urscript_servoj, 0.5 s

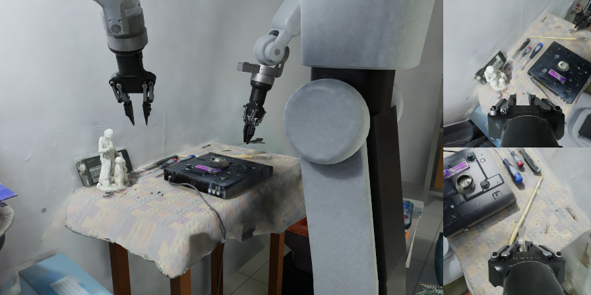R joints 31 45 -120 98 75 -20 -6, 406 -247 55, 13 22 -97, 87 -49 1, 16. L joints -56 -37 130 -120 -96 20 -6, 399 182 190, 27 -32 -91, -76 -65 0, 28. Camera -238 682 352, 60 -75 -27, -78 -63 0
servoj([0.5370, 0.7911, -2.0904, 1.7082, 1.3163, -0.3548, -0.1112]) # right
rq_move(215) # right
servoj([-0.9729, -0.6506, 2.2768, -2.0868, -1.6757, 0.3484, -0.1003]) # left
rq_move(186) # left

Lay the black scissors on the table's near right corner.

servoj([0.5691, 0.6956, -2.1845, 1.8390, 1.0526, -0.3053, -0.1509]) # right
rq_move(255) # right
rq_move(184) # left
